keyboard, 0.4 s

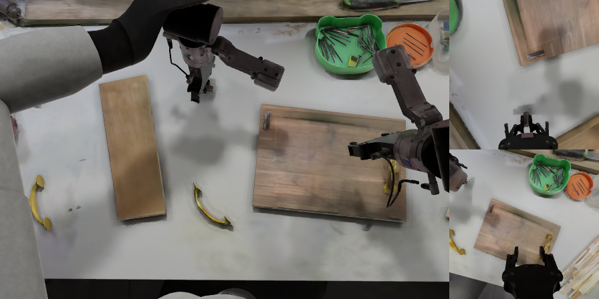R 235 714 201, -10 94 33, 96 1 27, 51. L -67 831 364, 0 100 -1, -36 -1 -93, 11. Camera 866, -3 97 26, 100 3 0

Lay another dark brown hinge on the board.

L> d8 r4 s15 e6 x11
